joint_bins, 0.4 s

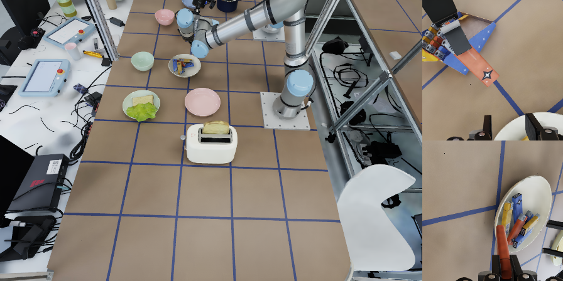R joints 85 -80 123 -149 -51 -179, 541 -121 155, 26 61 -75, -8 79 61, 12. L joints -99 -113 -103 -48 56 118, 556 -5 138, 0 -57 -82, -77 52 -36, 38. Camera 456 1138 999, -4 -49 -87, -100 -1 5

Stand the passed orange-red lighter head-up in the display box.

127 121 128 135 114 116 1 124 127 136 119 144 182 113
